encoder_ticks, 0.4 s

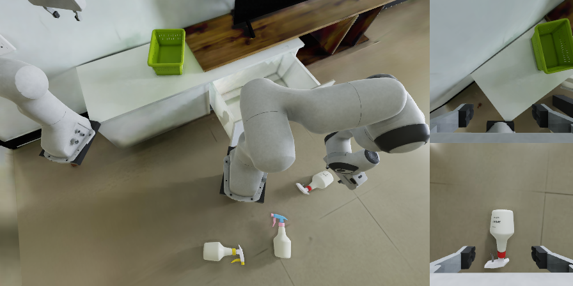R joints -72 76 -1 -102 13 178 7, 127 -879 192, -1 -1 -100, -74 -68 1, 77. L joints 0 -39 -1 -159 -1 120 44, 330 378 751, 1 0 -100, 1 -100 0, 78. Camera -269 -311 1217, 40 9 -91, 20 -98 0
1227,2909,2037,886,2201,4074,2123,77,2046,1609,2036,242,2040,3419,2549,78

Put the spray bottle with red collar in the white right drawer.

1230,2921,2038,908,2223,4058,2139,78,2046,1609,2036,242,2040,3419,2549,78
